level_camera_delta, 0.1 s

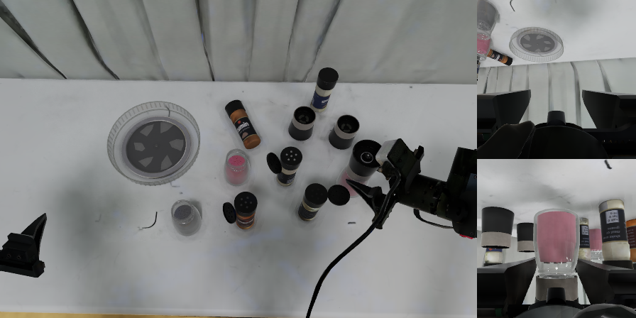R 221 625 272, -71 48 52, -60 -2 -80, 49. L -302 475 143, 14 58 80, -98 0 18, 68. Camera 719, -1 90 44, 100 1 0

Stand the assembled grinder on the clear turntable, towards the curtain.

R497492502503498502484 L500500500500500500501
